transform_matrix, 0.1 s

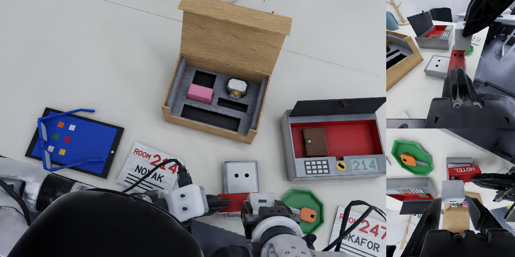R 188 -120 108, 50 19 -85, -33 94 1, 40. L 176 -67 55, 48 -82 -32, -86 -51 1, 0. Camera 96 -36 669, 29 10 -95, 33 -94 0
right matrix: -0.799 -0.332 0.500 0.188 -0.274 0.943 0.188 -0.120 -0.534 0.013 -0.845 0.108; gripper: 0.040
left matrix: 0.173 -0.862 0.476 0.176 -0.274 -0.506 -0.818 -0.067 0.946 0.011 -0.324 0.055; gripper: 0.000

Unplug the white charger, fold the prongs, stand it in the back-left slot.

right matrix: -0.784 -0.323 0.530 0.196 -0.253 0.946 0.203 -0.132 -0.567 0.026 -0.823 0.110; gripper: 0.000
left matrix: 0.301 -0.868 0.394 0.180 -0.312 -0.480 -0.820 -0.073 0.901 0.124 -0.415 0.066
